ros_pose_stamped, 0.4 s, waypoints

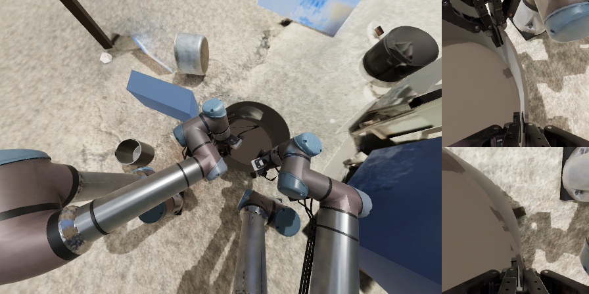R 234 -176 180, -13 32 -94, -98 8 16, 4. L 283 -36 186, -32 -19 -93, -81 56 17, 4. Camera 152 -31 837, 25 5 -97, 6 -100 -4
right_pose: {position: {x: 0.2340, y: -0.1761, z: 0.1796}, orientation: {x: -0.657, y: 0.733, z: 0.165, w: 0.061}}
right_gripper: {position: 0.0044}
left_pose: {position: {x: 0.2825, y: -0.0363, z: 0.1864}, orientation: {x: 0.468, y: -0.863, z: 0.008, w: 0.192}}
left_gripper: {position: 0.0044}

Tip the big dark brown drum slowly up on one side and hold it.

right_pose: {position: {x: 0.2393, y: -0.1782, z: 0.1879}, orientation: {x: -0.657, y: 0.732, z: 0.172, w: 0.060}}
right_gripper: {position: 0.0000}
left_pose: {position: {x: 0.2860, y: -0.0388, z: 0.1937}, orientation: {x: 0.469, y: -0.860, z: -0.002, w: 0.199}}
left_gripper: {position: 0.0001}
